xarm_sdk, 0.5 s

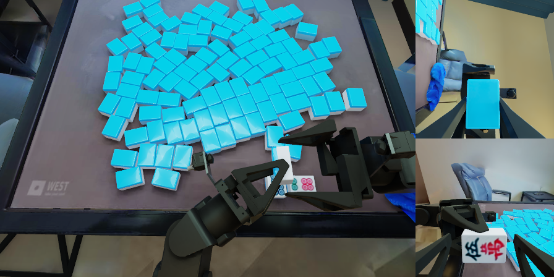R 505 -11 160, 1 100 2, 100 -1 1, 79. L 501 3 151, 57 -80 21, 0 25 97, 35. Camera 418 111 485, 37 0 -93, -1 -100 -1
right.set_servo_cartesian([504.6, -11.3, 159.7, 22.2, -89.0, -112.6])
right.set_gripper_position(670)
left.set_servo_cartesian([500.6, 2.7, 150.5, 77.9, 8.0, 33.7])
left.set_gripper_position(297)

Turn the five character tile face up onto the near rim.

right.set_servo_cartesian([504.6, -10.3, 155.5, -99.5, -89.8, 9.2])
right.set_gripper_position(678)
left.set_servo_cartesian([500.8, 0.6, 151.4, 77.7, 7.9, 33.6])
left.set_gripper_position(211)
